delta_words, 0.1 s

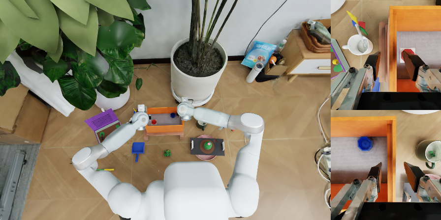R 105 1246 517, 0 96 26, 100 -1 2, 39. L -167 1247 509, -1 91 42, 100 0 2, 39. Camera 1506, -2 91 41, 100 2 0

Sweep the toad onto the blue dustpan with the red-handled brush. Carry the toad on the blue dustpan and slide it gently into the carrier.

R left 2 near 1 tipaway 0 open 1 L right 0 tipaway 0 open 1
